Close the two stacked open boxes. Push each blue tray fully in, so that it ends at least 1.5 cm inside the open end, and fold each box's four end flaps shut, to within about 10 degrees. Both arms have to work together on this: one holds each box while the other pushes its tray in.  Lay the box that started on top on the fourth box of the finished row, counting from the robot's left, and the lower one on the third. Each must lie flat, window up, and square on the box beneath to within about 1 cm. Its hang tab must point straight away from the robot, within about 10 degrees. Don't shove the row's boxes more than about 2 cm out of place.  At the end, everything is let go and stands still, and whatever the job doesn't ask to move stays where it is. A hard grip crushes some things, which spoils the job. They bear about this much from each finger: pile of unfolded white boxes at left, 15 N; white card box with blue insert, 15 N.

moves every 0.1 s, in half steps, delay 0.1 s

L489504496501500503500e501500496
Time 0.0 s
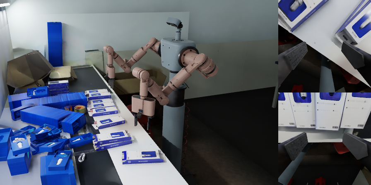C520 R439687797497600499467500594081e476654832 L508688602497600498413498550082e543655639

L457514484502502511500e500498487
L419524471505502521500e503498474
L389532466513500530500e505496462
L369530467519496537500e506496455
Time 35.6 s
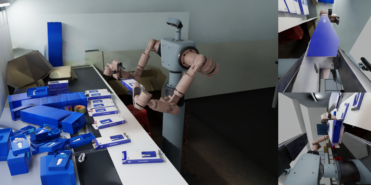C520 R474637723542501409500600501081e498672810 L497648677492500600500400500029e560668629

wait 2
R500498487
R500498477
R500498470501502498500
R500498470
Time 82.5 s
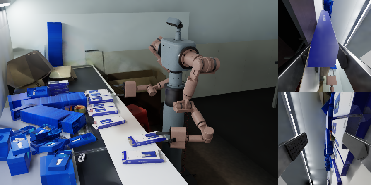C520 R448690778405500469499600500081e593669809 L531715619400500507500400500045e593679669

L500500500500500500495
L500500500500500500495
L500500500500500500495
L500500500500500500495
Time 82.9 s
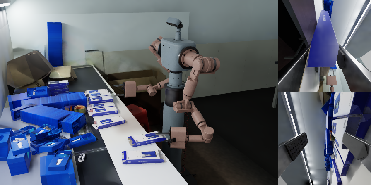C520 R448690778405500469499600500081e593669809 L531715619400500507500400500040e593679669

L500500500500500500495
L500500500500500500495
L500500500500500500495
L500500500500500500495
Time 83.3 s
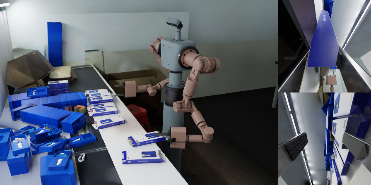C520 R448690778405500469499600500081e593669809 L531715619400500507500400500034e593679669

L500500500500500500495
L500500500500500500495
L500500500500500500495
hold
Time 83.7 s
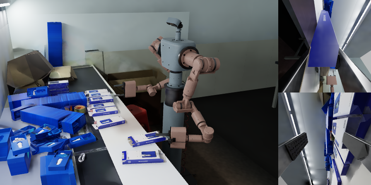C520 R448690778405500469499600500081e593669809 L531715619400500507500400500029e593679669

hold
hold
L500472500500500500507
L500444500
L497434501
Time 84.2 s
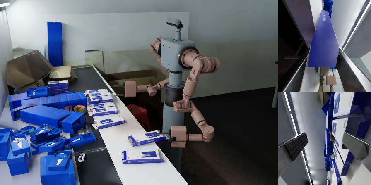C520 R448690778405500469499600500081e593669809 L531712619400501507499400500029e592679670

L497434501
L500460500e470492502
L499488502e477496494
hold
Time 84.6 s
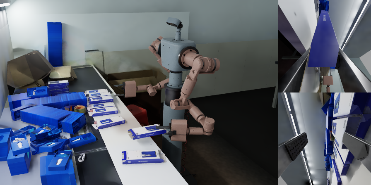C520 R448690778405500469499600500081e593669809 L531701619400501507499400500029e587677673

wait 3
R498492495499500502500e497502497
R490474481495494507500e487508500
R482450462489488513500e475518506
R478426443484482522500e458528510
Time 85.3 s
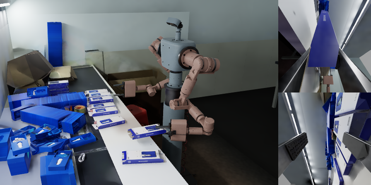C520 R447687775406496466497600498081e591670809 L531701619400501507499400500029e586677672

R478404426478474526500e444534514
R483386411477466528500e431540515
R493374402478458530500e417542517
R508368395478450532500e404542518
